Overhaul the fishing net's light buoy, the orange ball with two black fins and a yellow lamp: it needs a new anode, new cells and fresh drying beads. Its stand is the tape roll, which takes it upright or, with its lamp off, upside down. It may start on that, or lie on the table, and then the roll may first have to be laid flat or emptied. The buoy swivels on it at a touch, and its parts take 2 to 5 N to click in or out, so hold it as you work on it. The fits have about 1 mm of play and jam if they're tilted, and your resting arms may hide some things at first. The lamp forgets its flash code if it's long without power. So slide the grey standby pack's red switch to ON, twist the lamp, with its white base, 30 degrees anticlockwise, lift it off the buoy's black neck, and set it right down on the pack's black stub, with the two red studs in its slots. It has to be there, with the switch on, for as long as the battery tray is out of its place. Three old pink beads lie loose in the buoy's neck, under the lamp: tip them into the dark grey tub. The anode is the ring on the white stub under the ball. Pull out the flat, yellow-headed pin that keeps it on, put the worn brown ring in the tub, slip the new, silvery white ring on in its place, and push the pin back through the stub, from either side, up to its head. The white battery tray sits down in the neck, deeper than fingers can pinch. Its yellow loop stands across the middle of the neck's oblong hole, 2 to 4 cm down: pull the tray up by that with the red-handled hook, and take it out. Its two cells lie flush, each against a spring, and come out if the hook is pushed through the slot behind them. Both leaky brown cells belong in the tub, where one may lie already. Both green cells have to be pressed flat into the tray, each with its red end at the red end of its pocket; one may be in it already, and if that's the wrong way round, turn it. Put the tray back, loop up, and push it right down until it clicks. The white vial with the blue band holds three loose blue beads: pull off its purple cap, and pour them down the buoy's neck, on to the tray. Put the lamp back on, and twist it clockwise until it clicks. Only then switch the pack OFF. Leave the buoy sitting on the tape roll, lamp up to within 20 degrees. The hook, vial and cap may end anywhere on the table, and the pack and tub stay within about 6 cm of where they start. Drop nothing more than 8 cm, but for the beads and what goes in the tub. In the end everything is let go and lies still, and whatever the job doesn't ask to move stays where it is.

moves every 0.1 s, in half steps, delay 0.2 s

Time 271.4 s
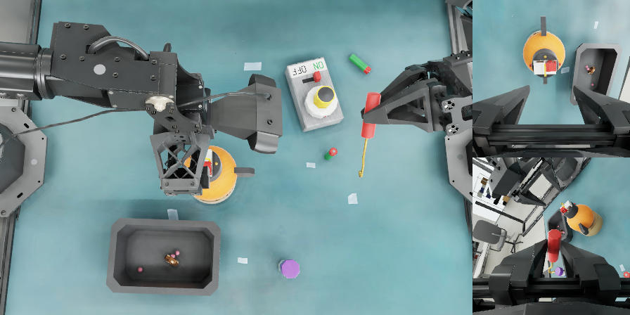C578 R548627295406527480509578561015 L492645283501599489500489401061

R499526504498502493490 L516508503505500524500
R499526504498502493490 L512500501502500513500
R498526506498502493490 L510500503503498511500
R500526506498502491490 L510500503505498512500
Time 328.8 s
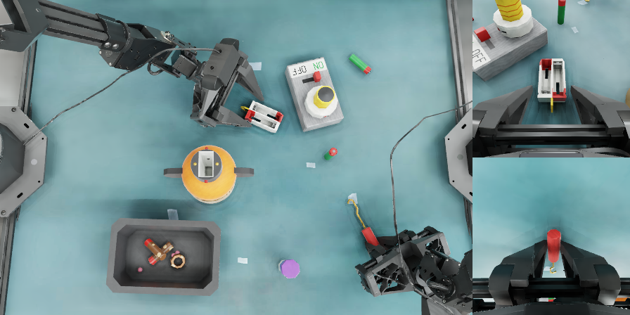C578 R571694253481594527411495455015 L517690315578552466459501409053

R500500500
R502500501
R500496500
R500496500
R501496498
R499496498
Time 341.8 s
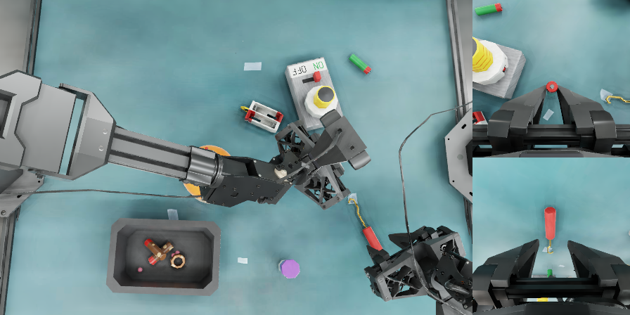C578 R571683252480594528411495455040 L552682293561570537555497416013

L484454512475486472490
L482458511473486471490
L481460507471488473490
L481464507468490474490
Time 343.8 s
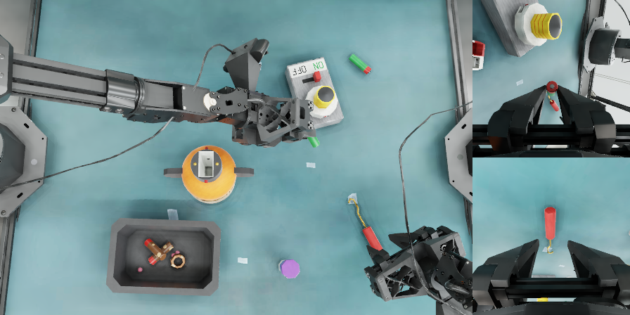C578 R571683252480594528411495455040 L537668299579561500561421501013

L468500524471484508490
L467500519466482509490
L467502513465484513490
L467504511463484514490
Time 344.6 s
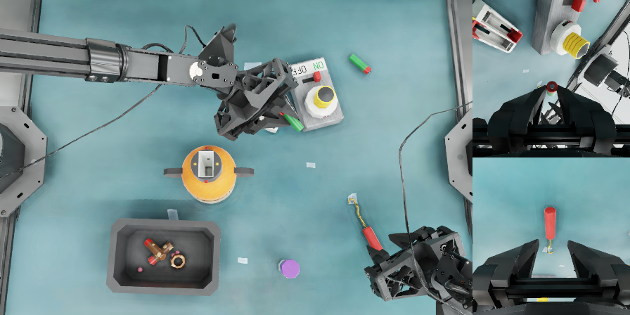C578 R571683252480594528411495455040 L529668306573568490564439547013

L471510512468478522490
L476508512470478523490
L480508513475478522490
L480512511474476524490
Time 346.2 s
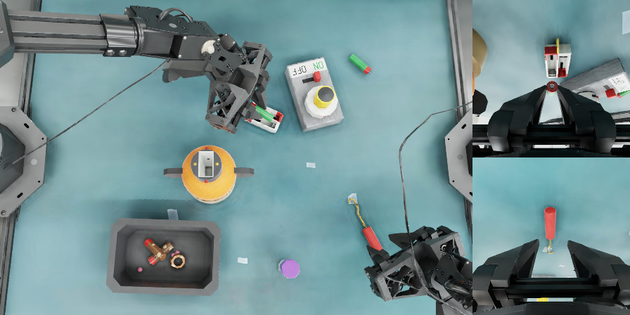C578 R571683252480594528411495455040 L518679311542589482543498590013

L494528498497496503490
L493524496496496505490
L491518495496498505490
L489518495496498505490
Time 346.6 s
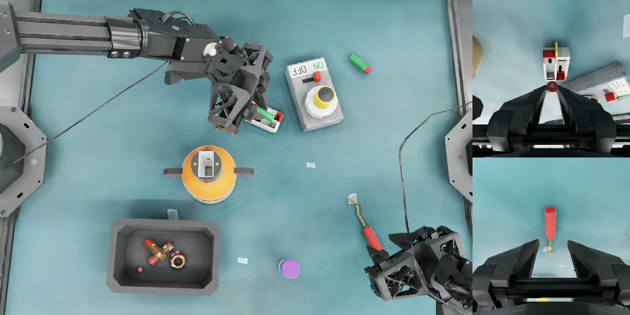C578 R571683252480594528411495455040 L519680312542589483542497591013

L491516495497498503490
L491516495
L491516495496498505490
L489516495496498505490
L491516495496498505490
L491516495
L491516495
L491516495497498503490
L491516495496498505490
L491516495496498505490
L491516495496498505490
L493514496
L493514496
L493514496
L493514496
L493514496
L493514496
L495510496
L495510496
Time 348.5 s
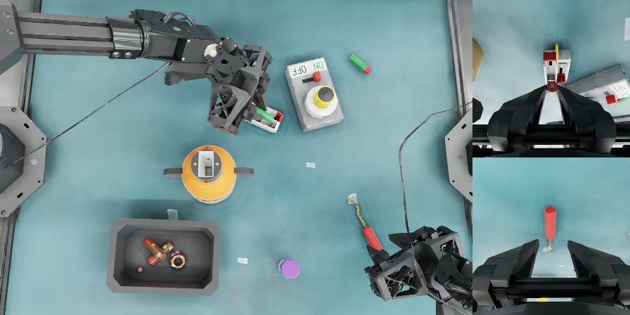C578 R571683252480594528411495455040 L518682312541589482542498591013

L495506496
L495504496
L495506496
L494512498
L494516498499498502490
L496520501
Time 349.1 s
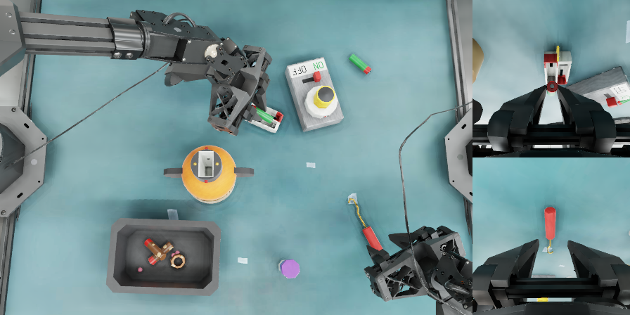C578 R571683252480594528411495455040 L518682311541589482542499591013

L497520503500496500490
L498514501
L496510499
L496506499
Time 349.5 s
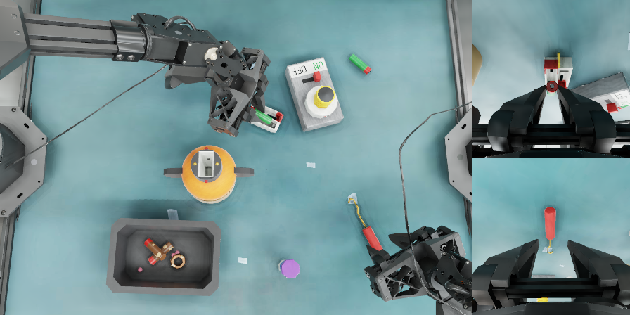C578 R571683252480594528411495455040 L518685312541589483540499592013

L496506499
L496504499
L496504499
L497504497
L496504499
L496504499
L496504499
L498504499
L496504499
L496504499
L496504499
L496504499
L496504499
L498502499
hold
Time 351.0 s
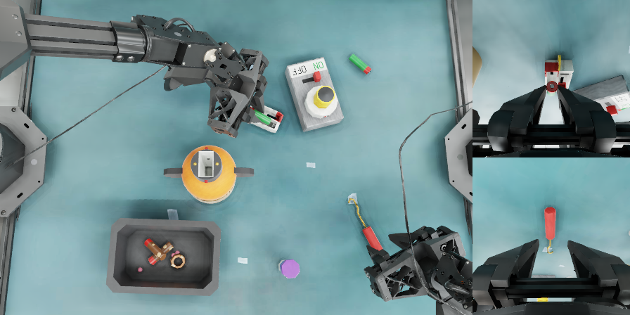C578 R571683252480594528411495455040 L517685312541589483540499592013

hold
L502502501
L500506500
L500508500
L500510500
L500510500
L500510500
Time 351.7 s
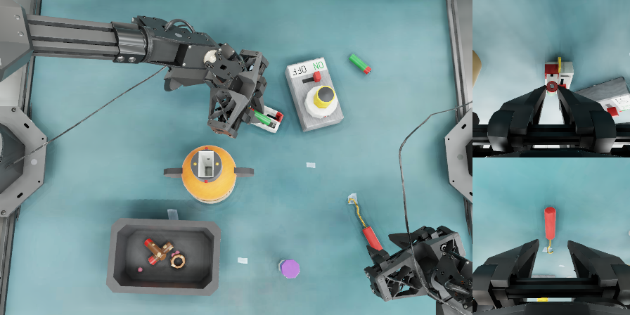C578 R571683252480594528411495455040 L518686312541589483540499592013

L502506499
L506504500
L507502496
L512496495
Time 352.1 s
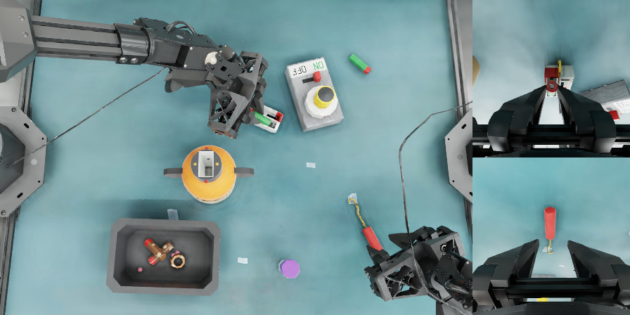C578 R571683252480594528411495455040 L517688312541590483540500592013

L514494496
L518494495
L519494493
L519492491
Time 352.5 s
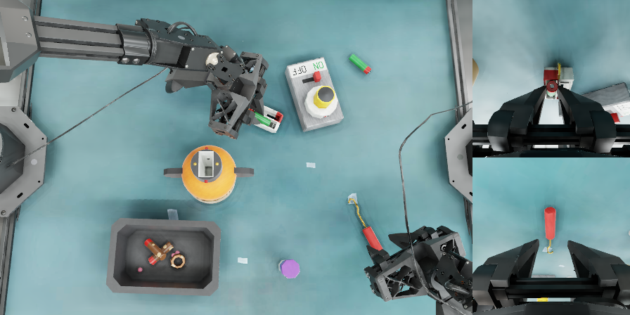C578 R571683252480594528411495455040 L518689312541590483539500592013

L515494492
L513494491
L511494491
L511492491
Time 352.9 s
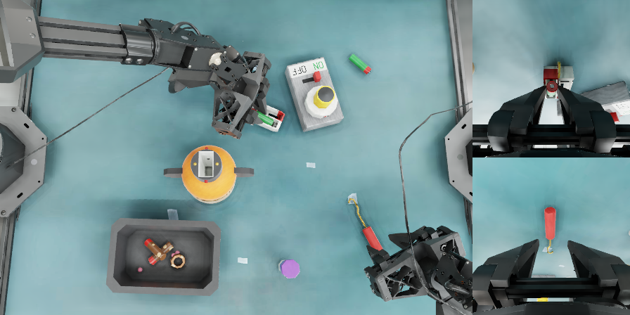C578 R571683252480594528411495455040 L519689312541590483539499592013

L509494492
L509496492
L511494493
L511492491
L509494490
L511494493
L509494492
L509494490
L509494490
L509496492
L509494490
L509494492
L508494494
L508494494
L507494496
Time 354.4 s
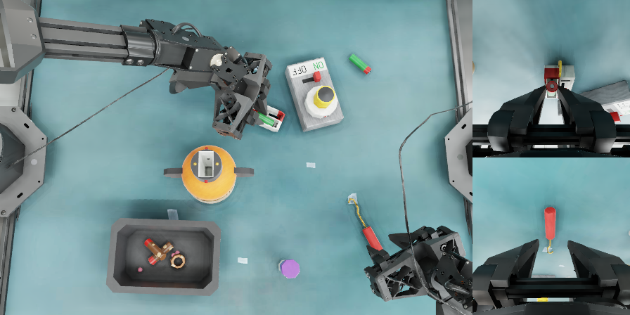C578 R571683252480594528411495455040 L520688312541590483539499592013

L507492496
L507494496
L507494496
L507494496
L507494498
L503498497
L503498497
L503498497
L502498499500502500514
L502498499500502500510
L502498499500502500507
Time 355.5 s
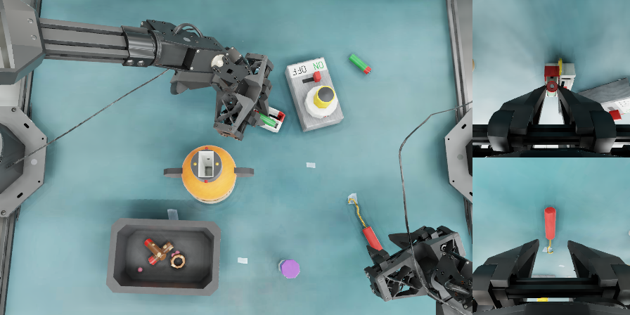C578 R571683252480594528411495455040 L520688311541590483539500592014

hold
L504498501
L504498501
hold
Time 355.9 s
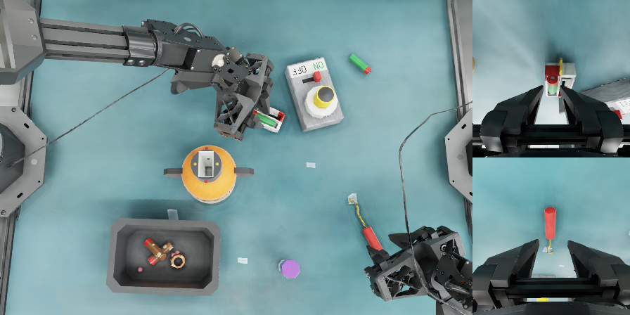C578 R571683252480594528411495455040 L520688311540590482540500592022

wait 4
L500486500
L500472500
L492468506501500502500
L486464513503500505500
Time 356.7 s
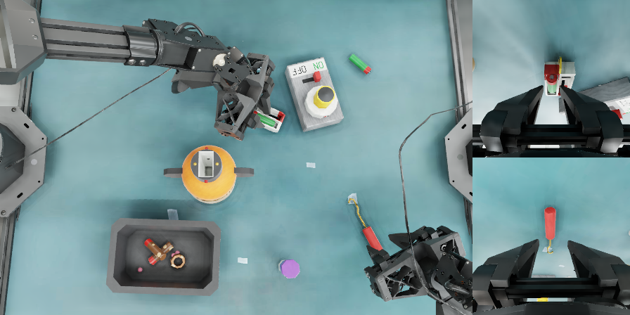C578 R571683252480594528411495455040 L520688311539590482541500591022

L490468512
L495476509
L502480509
L502480509
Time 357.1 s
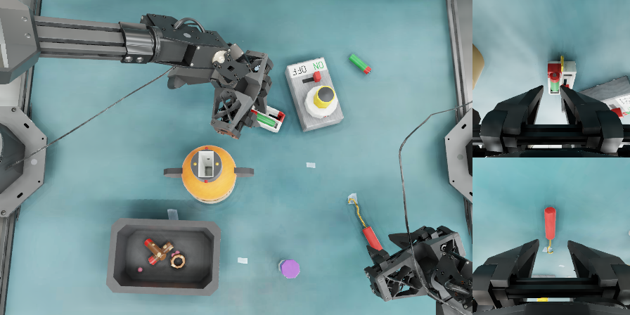C578 R571683252480594528411495455040 L518686311536592482542501591022

L502480509
L502482509
L503482509
L503482509
L502482509
L502482509
L502482509
L502482509
L502482509
L502482509
L502482507
L502482509
L502482509
L502482509
L500488506
L500490506
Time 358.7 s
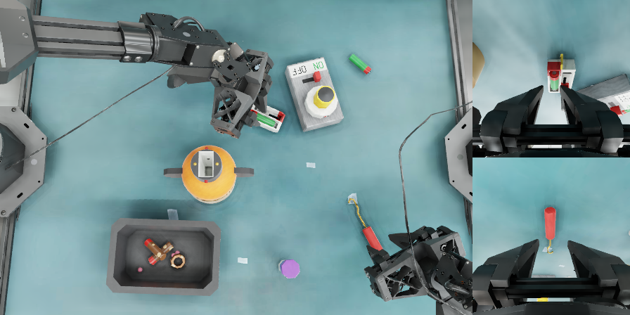C578 R571683252480594528411495455040 L518685311536591482542501591022

L500490508
L502490507
L500490508
L500488508
L500490506
L499492510501498498478
L499494512501498498478
L500496515501498498490
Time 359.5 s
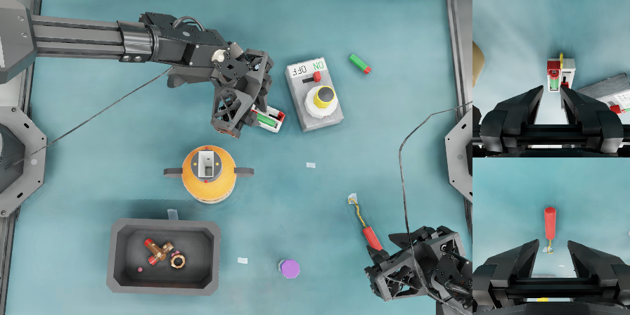C578 R571683252480594528411495455040 L518684311537591483542501591010

L500498515
L500502508
L500506506
L499512504
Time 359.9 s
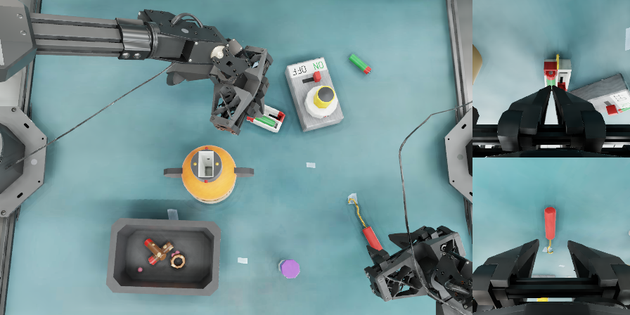C578 R571683252480594528411495455040 L518684313537591483541500591000

L497516503
L497520503
L495524503
L493528502
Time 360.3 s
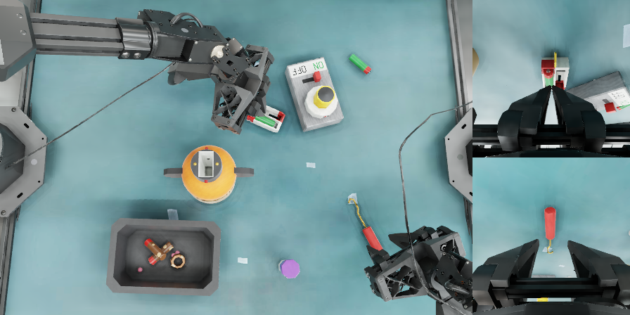C578 R571683252480594528411495455040 L519684313539591484541499591000

L491528502
L489532501
L489534501
L487534502
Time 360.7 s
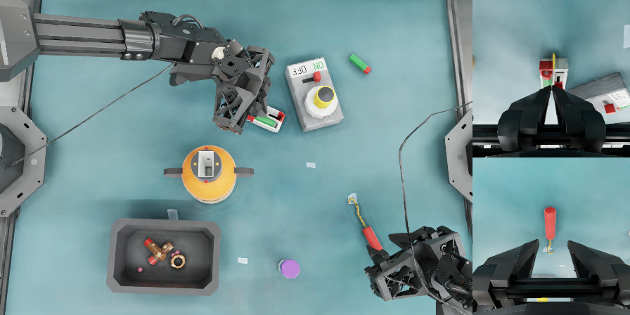C578 R571683252480594528411495455040 L520685313540590484541498591000

L487532500
L487534500
L487532500
L487530500
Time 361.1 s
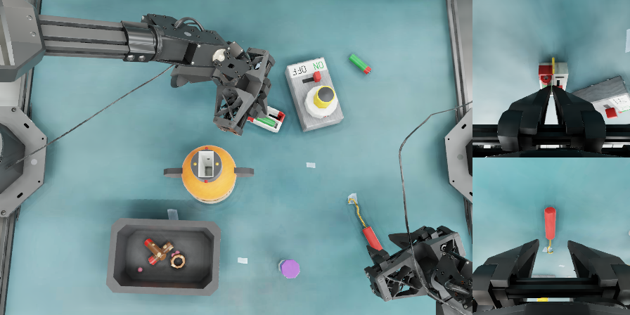C578 R571683252480594528411495455040 L520688313540590484541498591000

L485526500
L484524499498500506500
L485524500498500506500
L485522500
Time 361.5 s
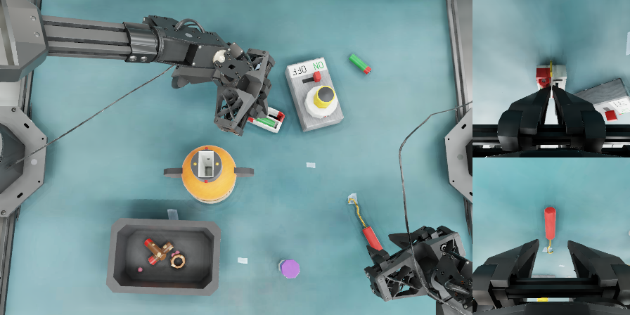C578 R571683252480594528411495455040 L520688313540590484541498591000

L484522499496500505500
L485522500496500505500
L485522500498500506500
L485522500498500506500
L488522499
L486522498498500506500
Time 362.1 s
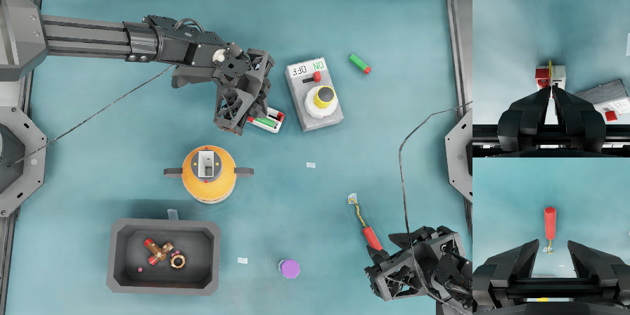C578 R571683252480594528411495455040 L520689314540590483541498591000

L485522500498500506500
L488522499
L485522500498500506500
L486522498498500506500
L488522499
L488522499
L486522498498500506500
L486522498498500506500
L486522498498500506500
L486522498498500506500
L486522498498500506500
L486522498498500506500
L486522498498500506500
L488520499
L500500500500500500500
L500500500
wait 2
L495492496
L490480493499498504500
L486470490
L484460489499496504500
L492466491
L499476489
L502484492
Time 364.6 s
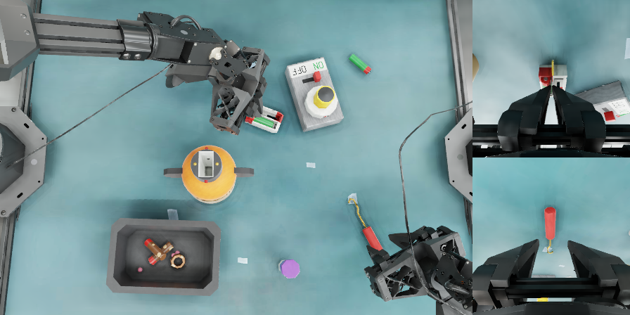C578 R571683252480594528411495455040 L517685313537591484538501592000

L503486490
L503486490
L503486490
L503486490
L503486490
L505484491
L503486490
L503486490
L505484491
L503486490
L505484491
L505484491
L504484493
L505484491
L505484491
L505484491
L505484491
L507484492
L505484491
L504490493
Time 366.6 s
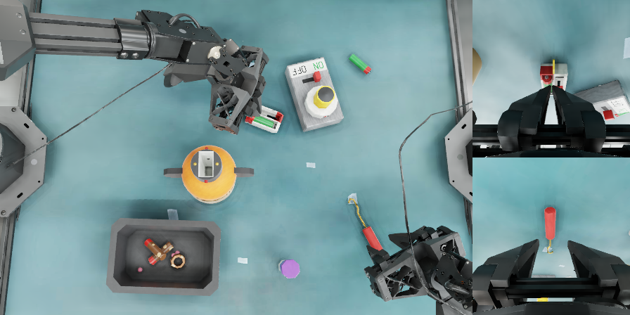C578 R571683252480594528411495455040 L517685313537591484538501592000

L502490494
L503490497
L502492494
L503492490501498498500
L503494488
L503494488501498498500
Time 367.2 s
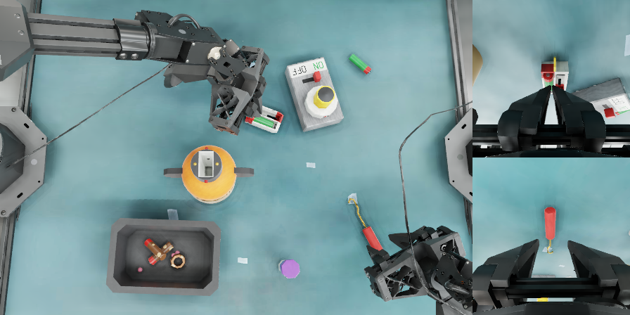C578 R571683252480594528411495455040 L517685313537591484538501593000

L503498490
L502500494
L502504494
L502506494
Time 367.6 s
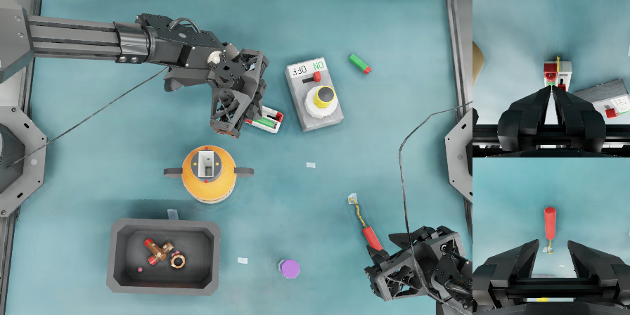C578 R571683252480594528411495455040 L517685312538591484537501593000

L502510494
L500514494
L500518492
L498520493
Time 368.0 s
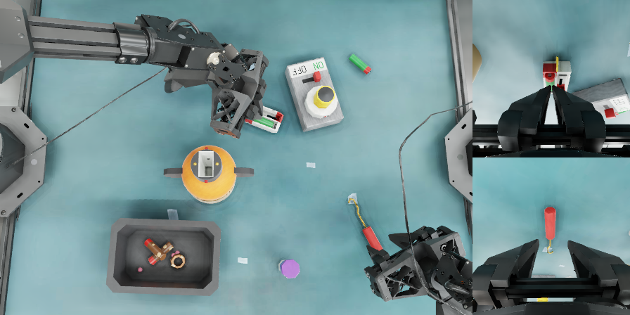C578 R571683252480594528411495455040 L518685312539591485536500593000

L498524493
L498524493
L498522493
L498522493
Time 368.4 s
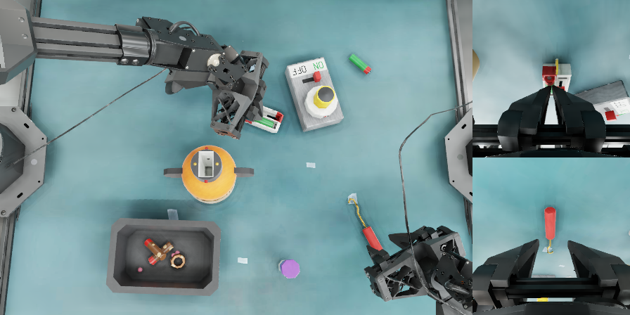C578 R571683252480594528411495455040 L518687312539591485536500593000

L496526493
L494530492
L493524494
L493518494
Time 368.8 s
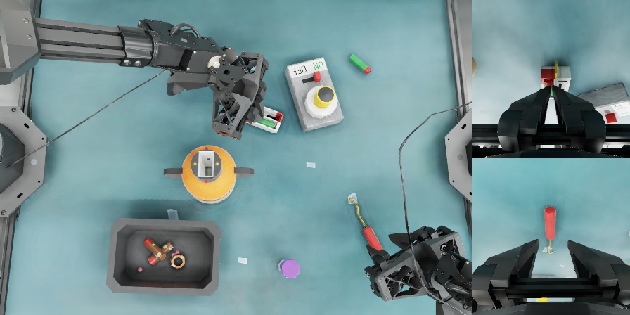C578 R571683252480594528411495455040 L518689312540590485536499593000

L493520494
L492520491
L494518492
L492520493
L493518494
L492520491
L494518492
L492520491
L494518492
L492520493
L492520493
L494518492
L493518494
L493518494
L494518492
L493518494
L500500500500500500500
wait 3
R499500510503484503500 L501482498
R498498520507470506500 L500462500
R498498527508460509500 L501442498
